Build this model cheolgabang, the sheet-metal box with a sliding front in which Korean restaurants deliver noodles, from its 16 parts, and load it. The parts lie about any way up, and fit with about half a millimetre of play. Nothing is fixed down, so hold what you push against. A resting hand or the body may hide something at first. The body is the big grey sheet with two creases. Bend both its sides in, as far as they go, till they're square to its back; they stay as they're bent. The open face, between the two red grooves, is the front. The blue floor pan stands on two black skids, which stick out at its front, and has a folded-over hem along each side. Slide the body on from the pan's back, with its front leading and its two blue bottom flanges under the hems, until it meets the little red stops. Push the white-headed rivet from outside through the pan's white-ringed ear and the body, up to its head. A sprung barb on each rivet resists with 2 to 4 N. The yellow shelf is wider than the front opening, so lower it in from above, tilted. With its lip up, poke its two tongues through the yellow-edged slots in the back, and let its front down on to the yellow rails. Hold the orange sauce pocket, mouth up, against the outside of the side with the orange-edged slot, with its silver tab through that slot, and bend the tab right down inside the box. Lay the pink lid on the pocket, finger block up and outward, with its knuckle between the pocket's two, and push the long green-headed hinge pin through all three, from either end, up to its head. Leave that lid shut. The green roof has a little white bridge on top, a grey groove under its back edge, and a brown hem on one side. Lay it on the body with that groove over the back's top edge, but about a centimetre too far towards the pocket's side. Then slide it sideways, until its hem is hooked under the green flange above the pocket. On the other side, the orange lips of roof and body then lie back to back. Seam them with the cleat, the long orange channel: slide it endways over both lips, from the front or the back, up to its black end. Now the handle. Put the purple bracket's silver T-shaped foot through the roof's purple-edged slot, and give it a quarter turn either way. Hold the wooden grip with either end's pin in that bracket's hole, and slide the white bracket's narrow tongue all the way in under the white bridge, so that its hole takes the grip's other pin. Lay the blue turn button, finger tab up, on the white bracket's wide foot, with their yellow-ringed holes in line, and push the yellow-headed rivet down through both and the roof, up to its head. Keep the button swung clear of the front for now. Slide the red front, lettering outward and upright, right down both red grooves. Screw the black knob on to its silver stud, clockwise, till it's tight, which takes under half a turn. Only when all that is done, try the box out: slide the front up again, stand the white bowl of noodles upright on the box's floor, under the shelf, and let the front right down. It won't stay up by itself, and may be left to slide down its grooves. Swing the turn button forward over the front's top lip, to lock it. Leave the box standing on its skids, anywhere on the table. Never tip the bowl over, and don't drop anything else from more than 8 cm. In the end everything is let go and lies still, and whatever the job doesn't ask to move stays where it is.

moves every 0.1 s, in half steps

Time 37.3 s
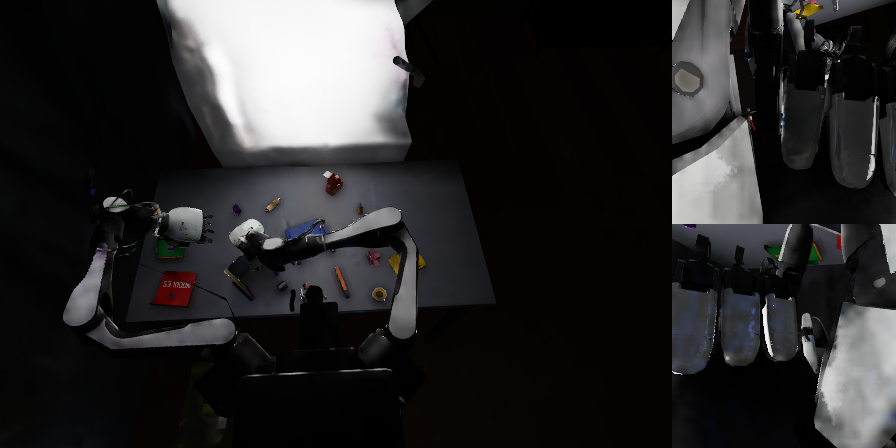C562 R436764363461585464555490417030 L395752371500593464599504512020

R477496543527482487500 L434472470490466497500
R475498537526480488500 L432470467489462496500
R488496537520492493500 L459480479495476496500
R489496538518496494500 L465486477495482496500
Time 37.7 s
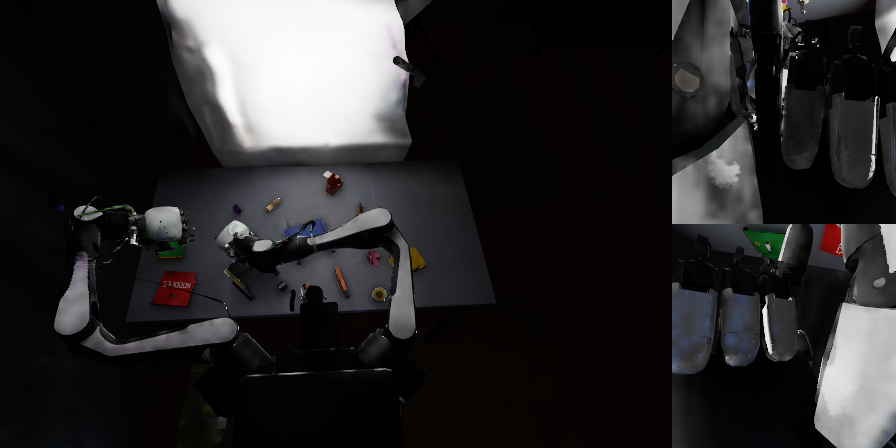C562 R429764363472590468569496427030 L384748367511591460594503533020

R492498542518494491500 L467488473492480496500
R492498542518494491500 L469488473494482495500
R499496538514500495500 L476492478496488498500
R502500539514502495500 L480494480496490498500
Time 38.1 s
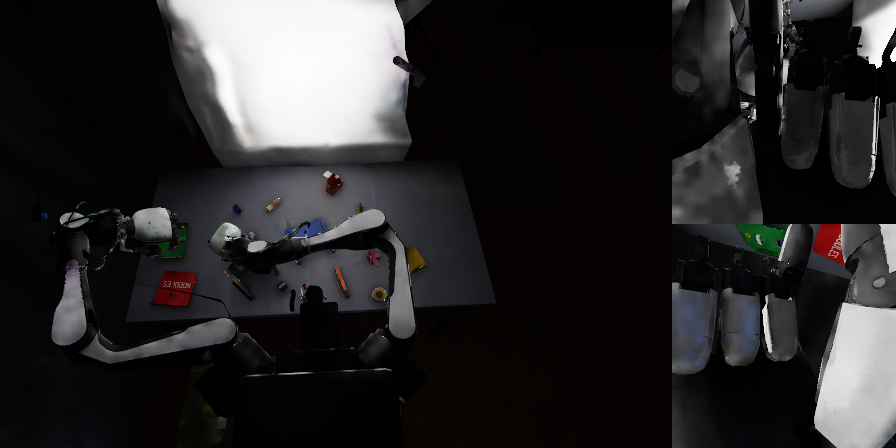C562 R426765363478593471575498434030 L379746364517590459590502543020

R504502542515500493500 L483496481495490496500
R504502542514502495500 L484496482496490495500
R503502540512504496500 L487496483495492496500
R504502542514504495500 L488496484496494498500
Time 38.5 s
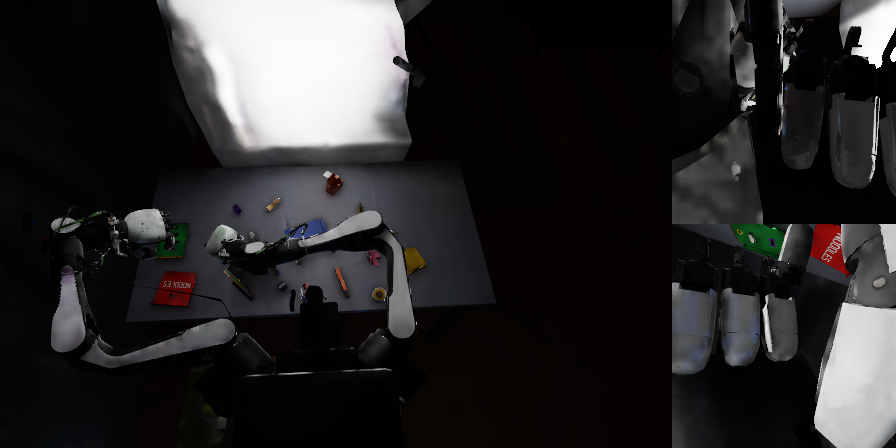C562 R424766363481594473579498439030 L377745362522588459587501549020

R504500542514502495500 L488496484496494498500
R506500541514502495500 L489496483495494496500
R510498543512506496500 L492496486498496497500
R513496543510510497500 L497498490
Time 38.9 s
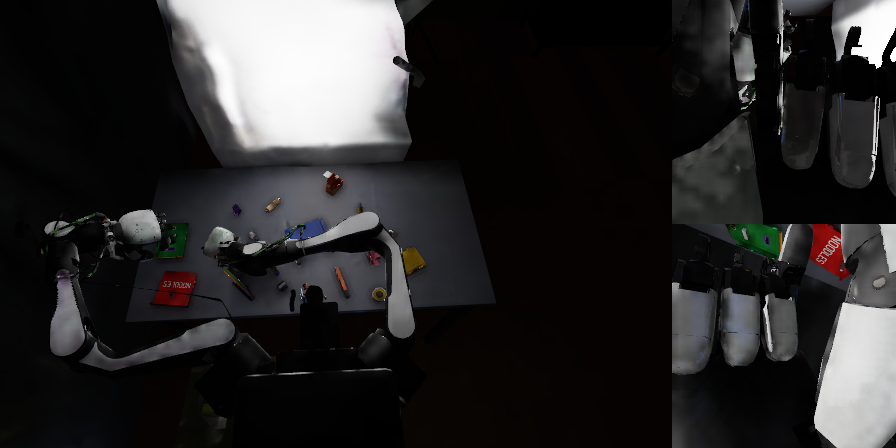C562 R422767363485596475582498443030 L375745360526588459585500553020

R514494542509512498500 L501500492
R516494543509512498500 L501500492
R516494543510512497500 L501500494
R516494543510510497500 L501502494
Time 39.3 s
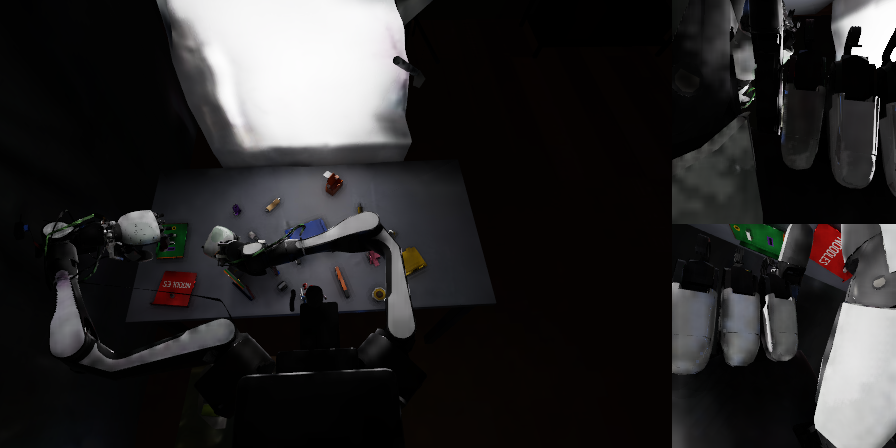C562 R423767365484596477581499442030 L375744360526587459585500553020

R513494533506508498500 L502502496
R509496518
R506498511
R503498508
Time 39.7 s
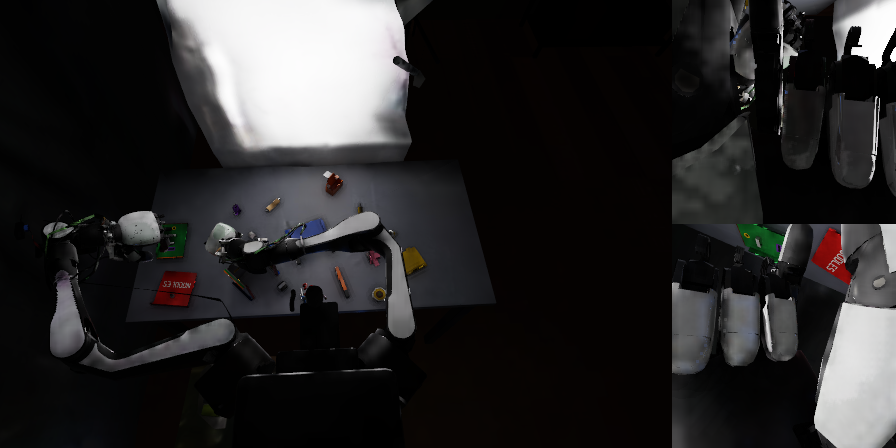C562 R424767367485596479580499440030 L375745359526587459585500553020

R501498504
hold
hold
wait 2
R501520502500504500500
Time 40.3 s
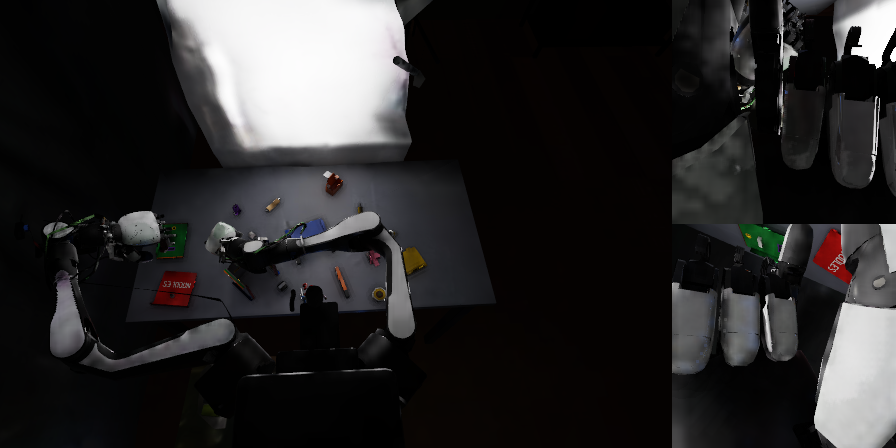C562 R424767368484597479579500439030 L375745359526587458585500552020

R501536504500508500500
R502544503499510498500
R502534496499506498500
R495524494
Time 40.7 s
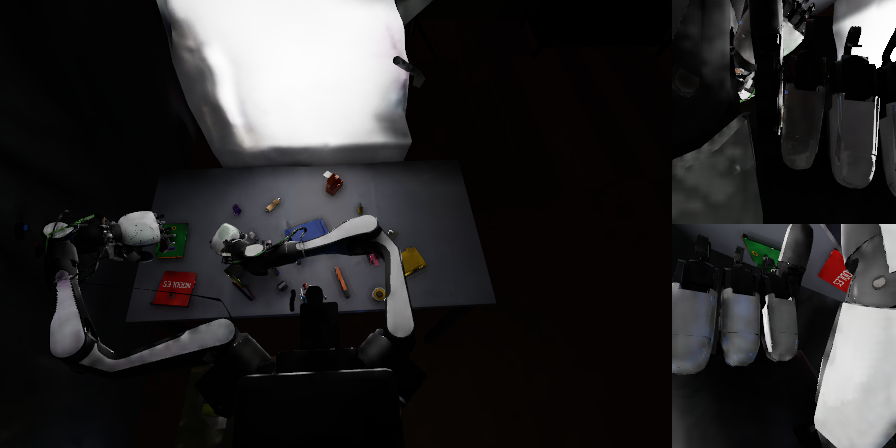C562 R425773370484597480576499435030 L375745359526587458585500552020

R496522495
R498520497
R498514494
R498514494
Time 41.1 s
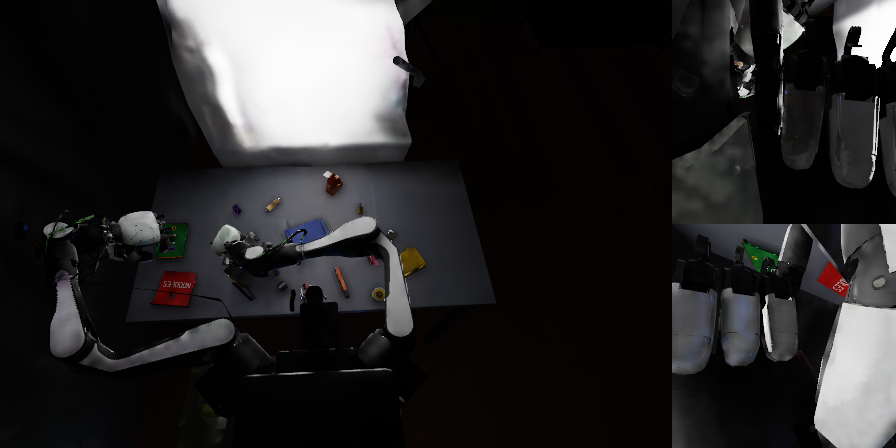C562 R425776370483597481575500434030 L375745359526587458585500552020

R496514495
R496518495
R498520494
R497512492
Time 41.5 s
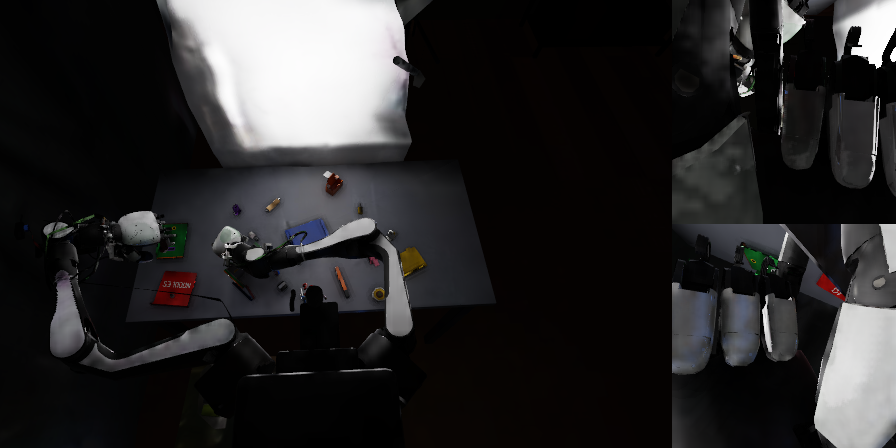C562 R425778370483597481575500434030 L375745359526587458585500552020

R497506492500500500487
R495502494500500500487
R496502495500498500492
R498502497
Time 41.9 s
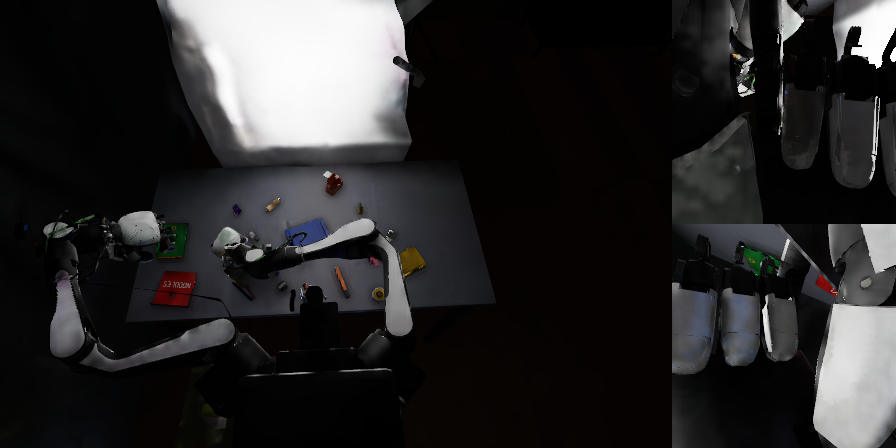C562 R424779370483597481576500435018 L375745359526587458585500552020

R499502496
hold
hold
R499500498498500501484
R499500498498500501484
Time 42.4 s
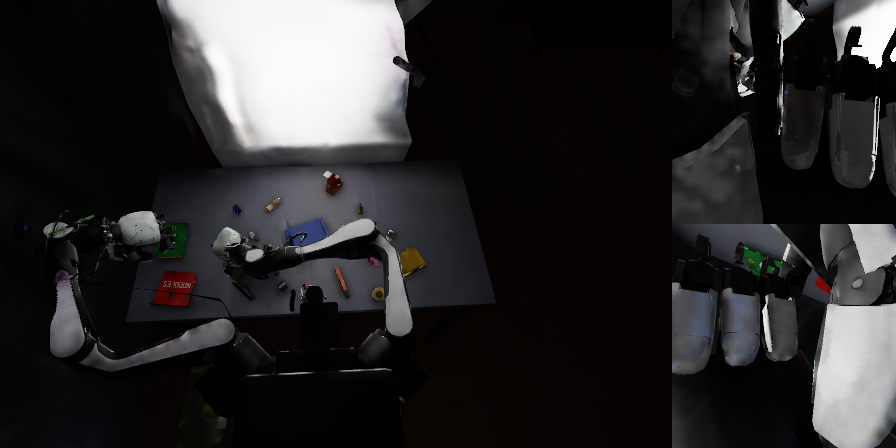C562 R425779370483597481576500435010 L375745359526587458585500552020

R499500498500500500492
hold
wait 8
R501472502
R502442503
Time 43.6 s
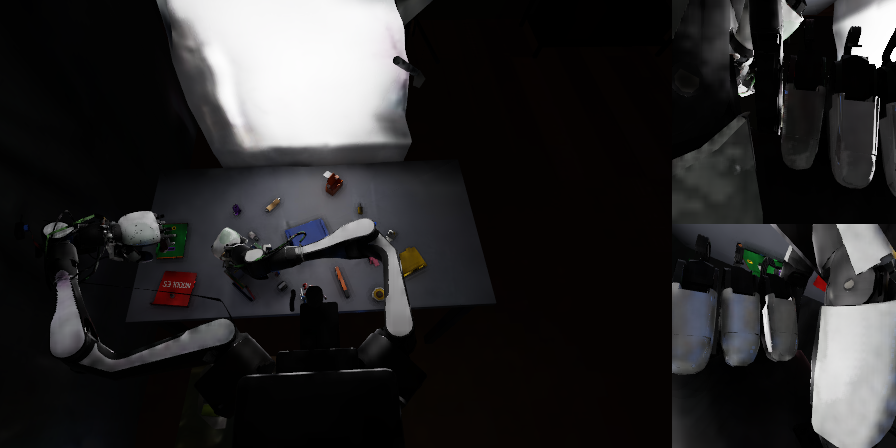C562 R425778368484597479576498435003 L375745359526587458585500552020

R507422512
R509416526502504503500
R517430529501508502500
R528446544503512500500 L515516516496504508478
